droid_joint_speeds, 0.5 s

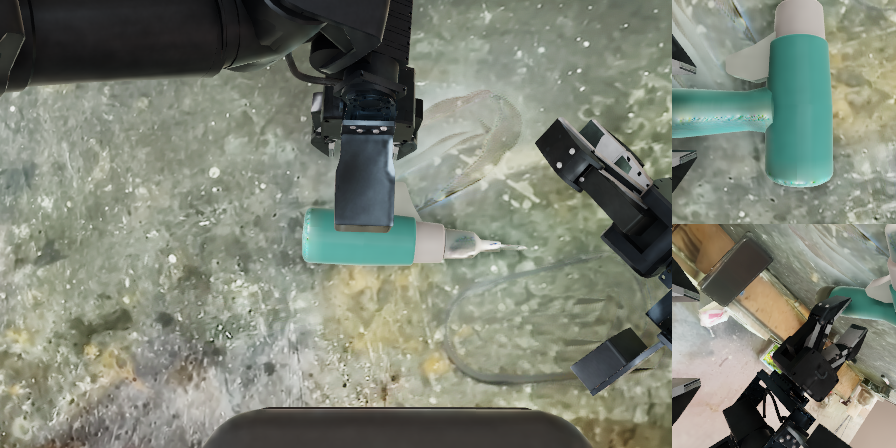R joints 25 -87 24 -147 77 28 6, 360 -149 199, 77 60 -20, -24 57 79, 58. L joints -98 15 -123 -87 -2 -22 -62, 403 21 52, -5 6 -100, 5 100 6, 57. Camera 151 -1 857, 21 6 -98, 2 -100 -6

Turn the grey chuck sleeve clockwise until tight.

[0.00, 0.00, 0.00, 0.00, 0.00, 0.00, 0.00, 0.45, 0.19, 0.04, 0.11, 0.06, -0.17, -0.02, -0.03, 0.85]
